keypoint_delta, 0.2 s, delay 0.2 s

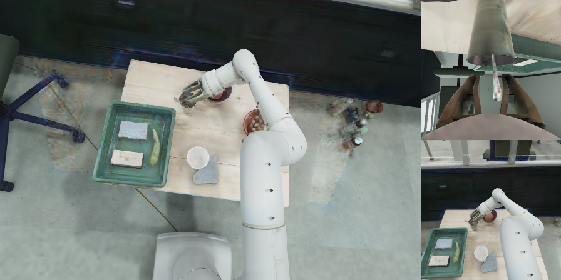R 21 913 456, -82 52 -25, 29 0 -96, 33. Camera 1054, 12 95 28, 99 -13 0

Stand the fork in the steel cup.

R555461492499500506501500497
